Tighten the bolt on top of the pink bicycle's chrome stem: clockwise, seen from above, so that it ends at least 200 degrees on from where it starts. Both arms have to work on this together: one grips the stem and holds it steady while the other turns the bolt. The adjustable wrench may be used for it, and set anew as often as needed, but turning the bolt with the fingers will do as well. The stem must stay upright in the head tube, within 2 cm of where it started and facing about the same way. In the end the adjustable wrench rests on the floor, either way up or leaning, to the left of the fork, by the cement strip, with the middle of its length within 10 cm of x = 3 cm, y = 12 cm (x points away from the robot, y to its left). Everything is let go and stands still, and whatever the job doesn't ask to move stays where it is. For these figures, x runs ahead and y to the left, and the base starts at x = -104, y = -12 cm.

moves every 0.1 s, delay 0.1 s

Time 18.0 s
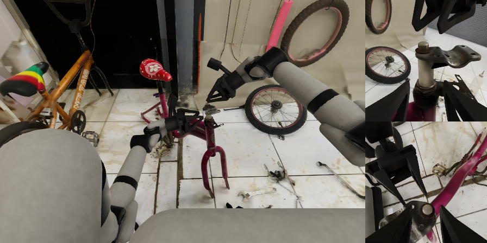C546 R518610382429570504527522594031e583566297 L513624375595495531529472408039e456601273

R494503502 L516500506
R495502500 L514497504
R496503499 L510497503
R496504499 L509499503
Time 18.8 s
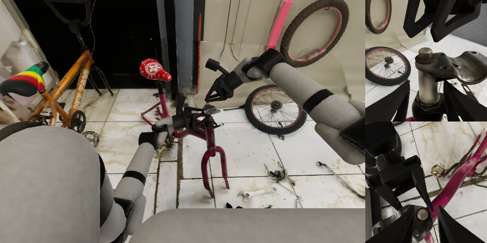C546 R517611383429570504526521594027e581566298 L519624378595495532529472409036e459600276

R498508497 L503500500500501500495
R498507497 L503499500500500500489
R498505498 L503499500500500500488
R499504498 L502501500500500500493
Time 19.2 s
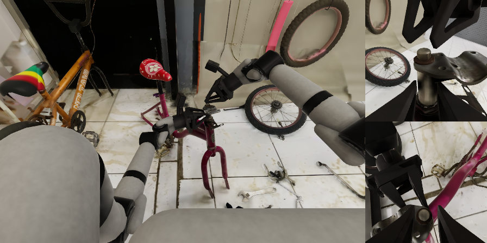C546 R517612383429570504526522594027e581567298 L520624378595495531529473408022e459600276

R498504498 L501500500500500500495
R498504498 L501500501500500500495
R499503499 L501500501500500500495
L501500501500500500505
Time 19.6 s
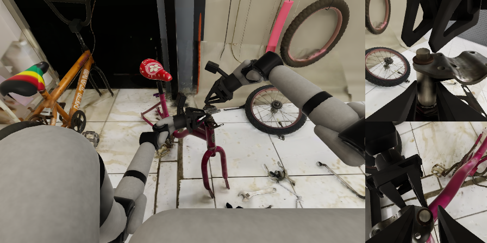C546 R516613382429570504526522594027e581567298 L520624378595495531529473408021e459600276

hold
hold
hold
hold
